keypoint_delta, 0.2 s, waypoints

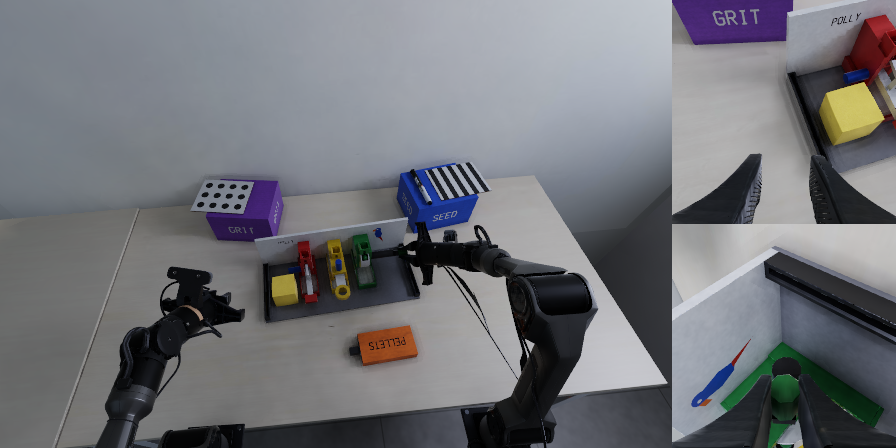R 163 790 516, -60 64 47, 10 65 -76, 16. L -273 669 328, 11 71 70, 99 0 -16, 29. Camera 874, -2 79 62, 100 3 0

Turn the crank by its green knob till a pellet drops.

R497529499502512490502503496 L500500500504500499496500501
